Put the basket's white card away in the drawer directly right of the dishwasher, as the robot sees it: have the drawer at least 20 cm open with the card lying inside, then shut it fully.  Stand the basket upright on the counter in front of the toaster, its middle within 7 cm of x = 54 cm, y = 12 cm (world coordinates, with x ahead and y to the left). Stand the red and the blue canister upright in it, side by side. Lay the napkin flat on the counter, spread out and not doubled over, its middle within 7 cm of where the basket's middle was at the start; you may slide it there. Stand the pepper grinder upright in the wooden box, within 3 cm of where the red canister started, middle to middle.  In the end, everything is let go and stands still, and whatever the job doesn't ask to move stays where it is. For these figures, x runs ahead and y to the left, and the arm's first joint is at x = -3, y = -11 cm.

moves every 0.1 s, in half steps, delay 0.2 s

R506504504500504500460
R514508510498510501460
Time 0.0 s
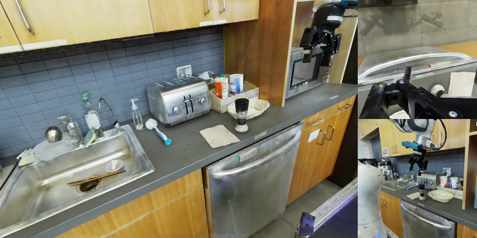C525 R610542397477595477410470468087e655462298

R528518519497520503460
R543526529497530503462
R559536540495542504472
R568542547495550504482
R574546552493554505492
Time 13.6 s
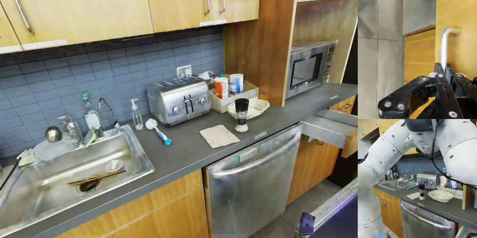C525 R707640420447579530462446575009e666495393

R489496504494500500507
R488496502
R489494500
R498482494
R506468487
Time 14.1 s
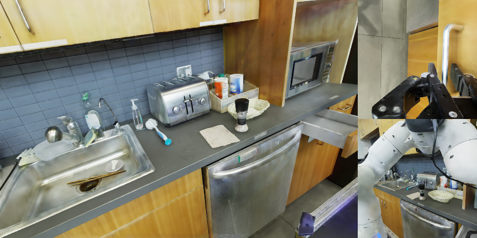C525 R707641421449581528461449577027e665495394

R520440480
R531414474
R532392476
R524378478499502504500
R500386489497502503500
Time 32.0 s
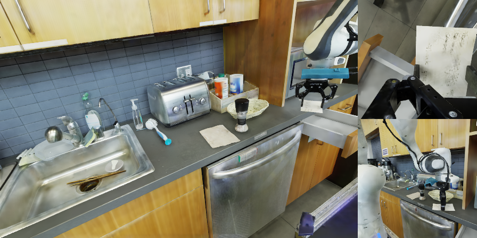C525 R639595432499600500415500553066e641454342

R575514530499482498490
R577514531501478497490
R588516536501476497490
R572512529501482497490
R579512529499480496490
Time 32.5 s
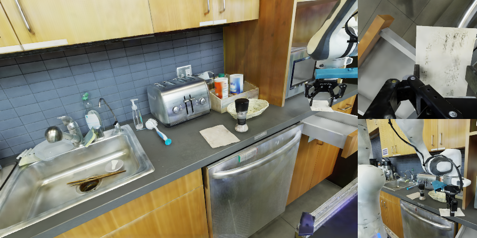C525 R652597436498600500409499542066e639455349

R582512532499478496490
R592514536499476498490
R574512528499482498490
R577514529499480496490
R575516530497478499490
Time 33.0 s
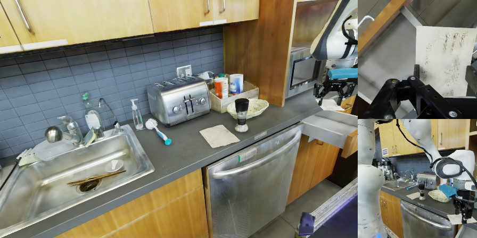C525 R667600441499600501405499531066e636458358

R581516534497476499490
R584528533497474499490
R583540534497474499490
R559536527496480501490
R545552524496480501490
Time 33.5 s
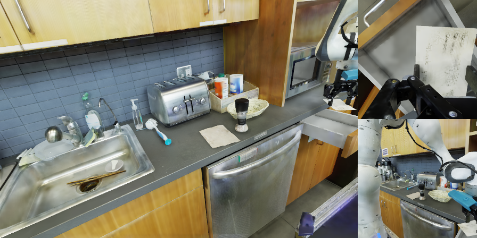C525 R681604445500600501402500518066e635462368

R536564523498480501490
R525554521498484501490
R522564520499486498490
R518572519501486497490
R513578519503488497490
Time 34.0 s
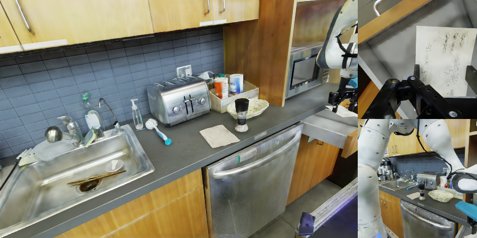C525 R689615447499600499400499507066e637470380

R513582517501488497490
R513576517501488497490
R513564517504490499490
R513552519504492499490
R513538519504494499490
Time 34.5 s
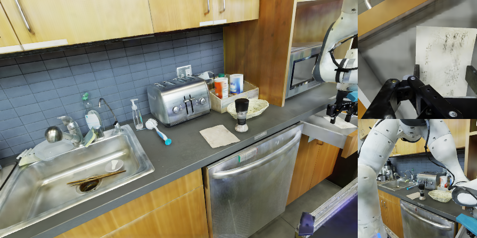C525 R689631447499600498400499500066e640479389

R511526519
R509518520
R509514520
R509510518
R511510517
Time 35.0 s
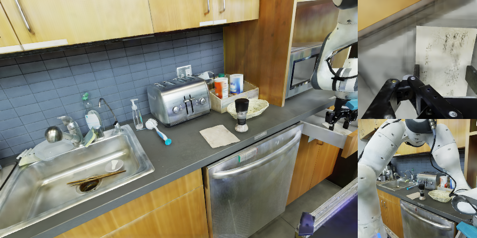C525 R689639447499600498400499498066e642485394

R511510517
R510508516
R510502516
R510496516
R510492516
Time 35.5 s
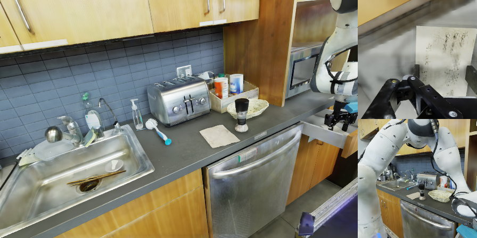C525 R689643447498600498400498498066e643487396

R510492516
R509492512
R505494509
R501496504
hold
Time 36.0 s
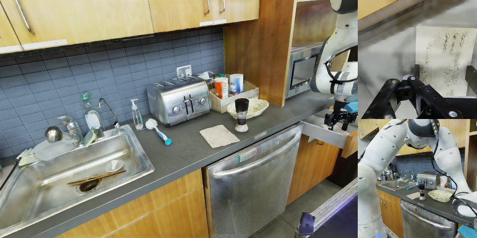C525 R690643449499600499400499497066e643488396

hold
hold
R499498498500500500514
R499498498500500500514
R499498498500500500514
R499498498500500500505
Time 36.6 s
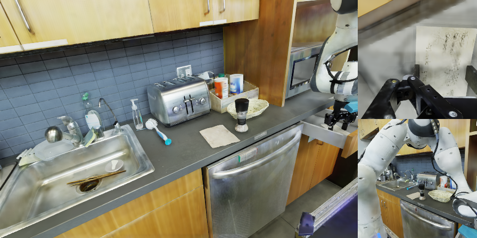C525 R691643449500600500400500497071e643488396

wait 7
R499484498
R501468496
R503438490
R503408486
R503380473
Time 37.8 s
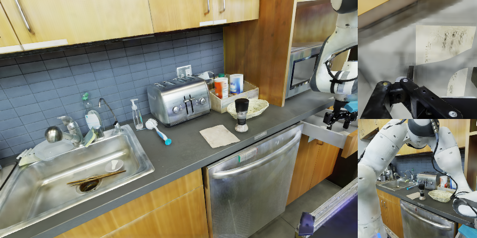C525 R691641450500600500400500497080e643486395

R500362464
R500368449494496502500
R504382435494492502500
R512412417494486502500
R520438403494480502500
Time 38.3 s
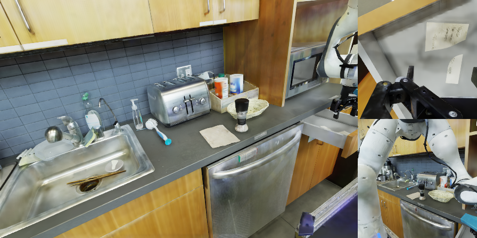C525 R695622448501600502400501494080e641475385

R516460415495482504500
R521476413495478504460
R528484413494474502460
R538488405496470501460
R531488427498478501460
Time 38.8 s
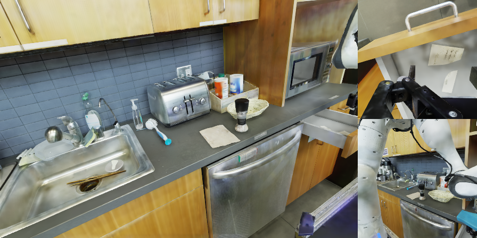C525 R700613435500600501401500484072e643467374

R533488426498478501464
R536490425499474498474
R535492427499474498484
R535506427499476498494
R534518430500476500500
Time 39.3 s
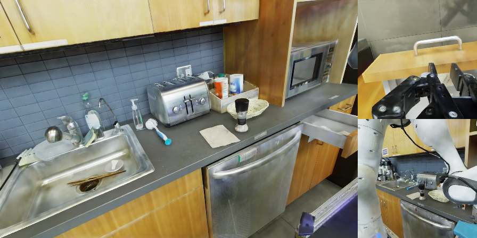C525 R707614422499600500405499469023e647464369

R527542445500480500500
R518566462500484500500
R510586481499490498500
R504604494497494499500
R503604501
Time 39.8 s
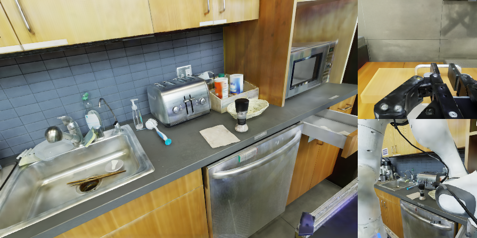C525 R712619411499600501410500457020e652465369

R507604508
R513602512
R513584519
R512568521
R507544530
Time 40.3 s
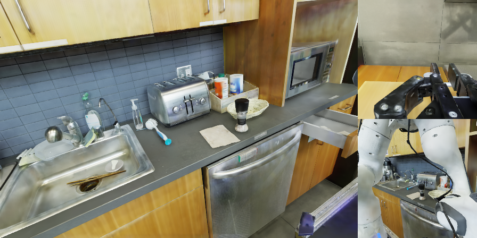C525 R711635410500600500411500455020e659474378

R500524536
R496510542
R492504543
R487504547501504502500
R480506550503504503500
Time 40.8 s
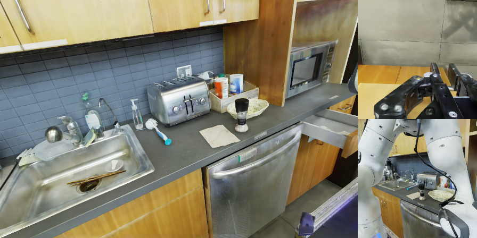C525 R710641413500600500411500454020e661479383

R470508569508504505500
R458510590514504510500
R461510585514504510500
R457510592517502511500
R457510597517500511500
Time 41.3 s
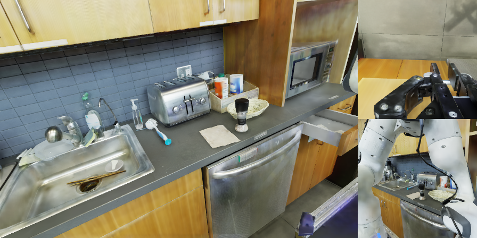C525 R707640421498600505411501455020e661479383

R458512601519500512500
R454512606522500513500
R451512612522500513500
R453512611522500513500
R452512613522500513500
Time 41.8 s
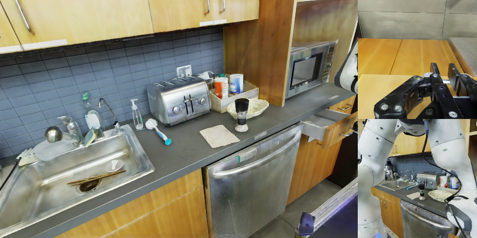C525 R699640435493599516411500455020e664481383

R450512614524500513500
R453512609522500513500
R456512606522500513500
R458512601520500514500
R468512580517502511500
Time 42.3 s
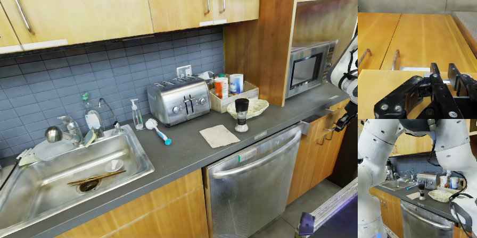C525 R691641451487595528411501455020e670485384

R475512567512502509500
R480512556508502505500
R483510551506500504500
R484510549
R482510549
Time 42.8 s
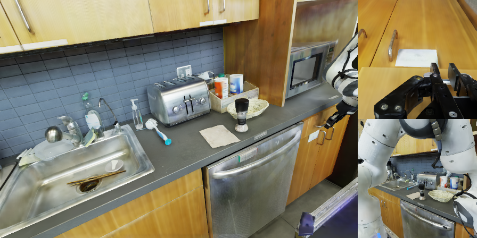C525 R687641461483592535411500455020e674489384

R482510549
R484508544
R482508545
R484508544
R484508542
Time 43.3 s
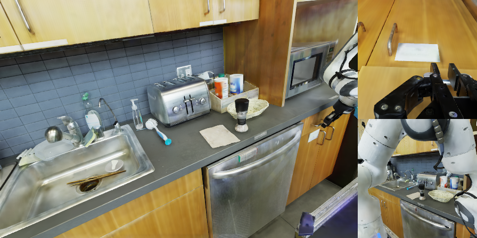C525 R685641464482592536411500454020e673490385

R484508542
R484508542
R485508540
R487508535
R489508529
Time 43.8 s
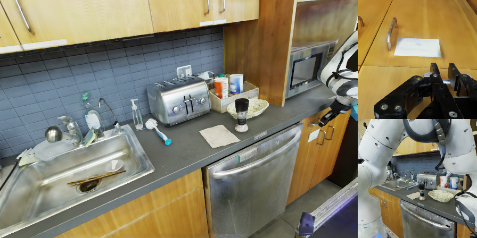C525 R684641467482591537411501454020e673491387

R491508529
R491508529
R491506527
R491504527
R488502526
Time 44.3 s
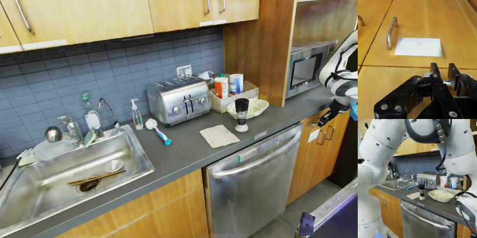C525 R684642468482592536411501455020e672491388

R489500523
R489496521
R489494521
R488494519
R488492519
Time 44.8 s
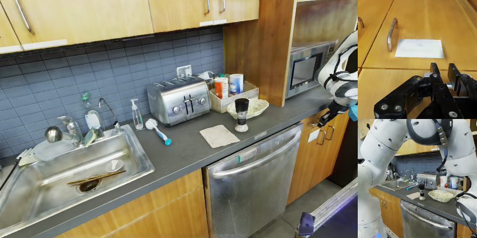C525 R684643469483592535411500455020e671492389

R488492519
R495484508
R499476496
R507458474501500502500
R516438451499502503500
R514410433491506499500
R508388418484508497500
R485366412471512491500
R464356407464516488500
R474430424481508494500
